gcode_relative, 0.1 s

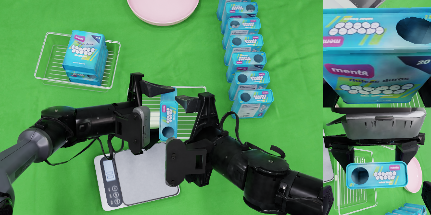R 260 -25 258, 63 46 -63, 73 -8 68, 99. L 324 -11 186, 24 -90 -38, -74 8 -67, 81. Camera 12 29 948, 38 -3 -92, -8 -100 0

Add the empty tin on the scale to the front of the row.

T1 G91 G1 X-0.5 Y0.0 Z-0.1 A0.0 B0.0 C0.0 S99.8
T2 G91 G1 X0.0 Y0.0 Z0.0 A0.0 B0.0 C0.0 S74.5
